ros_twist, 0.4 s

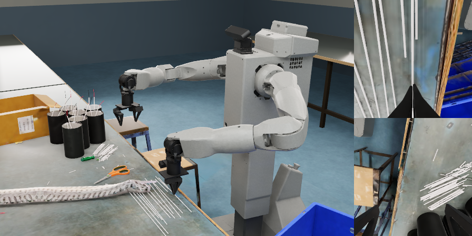R 622 -188 156, 1 0 -100, 94 33 1, 89. L 566 323 21, -1 -1 -100, -99 -11 1, 1. Base. Camera 1073 1703 878, -33 -88 -34, -94 35 0

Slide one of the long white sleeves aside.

right_twist: {linear: {x: 0.000, y: 0.000, z: 0.000}, angular: {x: 0.00, y: 0.00, z: 0.00}}
right_gripper: {position: 0.089}
left_twist: {linear: {x: 0.001, y: 0.007, z: 0.005}, angular: {x: 0.01, y: 0.00, z: 0.02}}
left_gripper: {position: 0.000}
cmd_vel: {linear: {x: 0.000, y: 0.000}, angular: {z: 0.000}}
